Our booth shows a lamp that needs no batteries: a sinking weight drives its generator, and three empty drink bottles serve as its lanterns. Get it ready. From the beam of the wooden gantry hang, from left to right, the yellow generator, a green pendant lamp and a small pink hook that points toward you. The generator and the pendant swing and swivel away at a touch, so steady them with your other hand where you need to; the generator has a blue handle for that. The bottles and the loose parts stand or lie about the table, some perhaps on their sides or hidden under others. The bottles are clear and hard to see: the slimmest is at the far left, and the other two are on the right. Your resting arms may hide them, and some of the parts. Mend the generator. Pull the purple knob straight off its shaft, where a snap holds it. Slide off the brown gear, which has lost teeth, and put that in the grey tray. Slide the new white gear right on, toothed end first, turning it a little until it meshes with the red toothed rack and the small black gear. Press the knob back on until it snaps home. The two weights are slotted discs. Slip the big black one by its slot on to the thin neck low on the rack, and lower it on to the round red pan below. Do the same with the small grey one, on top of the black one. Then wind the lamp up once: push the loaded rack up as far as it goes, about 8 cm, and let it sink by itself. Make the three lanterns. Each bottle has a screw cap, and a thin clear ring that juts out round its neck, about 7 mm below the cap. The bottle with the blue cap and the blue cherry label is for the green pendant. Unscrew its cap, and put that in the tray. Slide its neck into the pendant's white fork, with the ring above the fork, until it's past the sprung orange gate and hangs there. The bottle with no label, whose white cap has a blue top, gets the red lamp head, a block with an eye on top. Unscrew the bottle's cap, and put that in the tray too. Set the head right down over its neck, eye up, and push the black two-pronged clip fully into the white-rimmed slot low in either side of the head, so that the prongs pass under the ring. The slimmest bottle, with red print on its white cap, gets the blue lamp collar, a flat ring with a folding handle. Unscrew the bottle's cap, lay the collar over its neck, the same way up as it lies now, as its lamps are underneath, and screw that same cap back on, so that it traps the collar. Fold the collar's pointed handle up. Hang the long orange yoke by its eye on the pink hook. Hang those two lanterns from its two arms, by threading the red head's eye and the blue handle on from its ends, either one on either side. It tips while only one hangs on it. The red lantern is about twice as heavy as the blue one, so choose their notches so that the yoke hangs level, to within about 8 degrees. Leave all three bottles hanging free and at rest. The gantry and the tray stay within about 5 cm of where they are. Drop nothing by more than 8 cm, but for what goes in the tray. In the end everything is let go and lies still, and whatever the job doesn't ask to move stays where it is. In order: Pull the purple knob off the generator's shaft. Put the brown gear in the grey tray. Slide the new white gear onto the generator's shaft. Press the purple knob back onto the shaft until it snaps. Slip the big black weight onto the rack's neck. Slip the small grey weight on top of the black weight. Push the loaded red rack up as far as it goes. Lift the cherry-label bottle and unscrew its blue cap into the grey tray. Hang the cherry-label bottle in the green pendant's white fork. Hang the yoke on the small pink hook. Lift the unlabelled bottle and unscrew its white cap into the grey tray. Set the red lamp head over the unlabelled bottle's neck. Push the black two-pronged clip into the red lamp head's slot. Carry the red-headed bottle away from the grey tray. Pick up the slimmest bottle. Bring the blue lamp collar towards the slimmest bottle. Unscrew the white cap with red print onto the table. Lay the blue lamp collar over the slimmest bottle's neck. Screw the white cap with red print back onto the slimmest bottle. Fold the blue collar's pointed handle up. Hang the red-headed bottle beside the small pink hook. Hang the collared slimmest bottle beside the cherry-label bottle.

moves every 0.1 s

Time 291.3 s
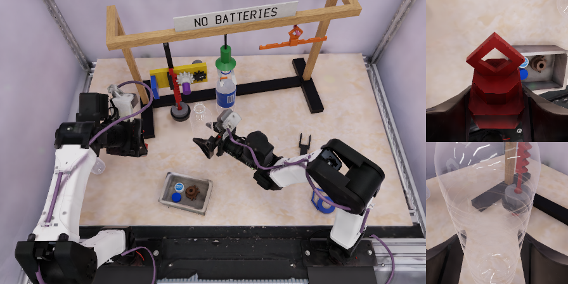C561 R478697370420496560560501580059 L435690351529583547595481476048

R497496499 L527447529539509490490
R498498499 L527444529540509489490
R498499499 L528442528541509489490
R500499500 L528439528541509488490
L528436527542509488490
